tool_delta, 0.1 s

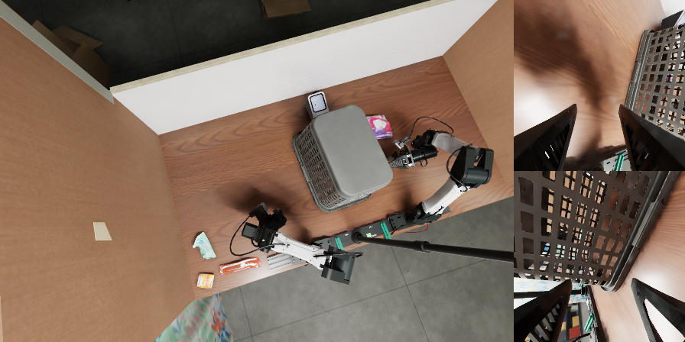R 615 1079 284, -92 33 -23, 22 89 40, 75. L 83 1077 54, 23 79 57, 67 -55 49, 58. Camera 1190, 0 97 22, 100 0 0

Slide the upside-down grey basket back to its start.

R486516494487483469505 L480417468542511486506
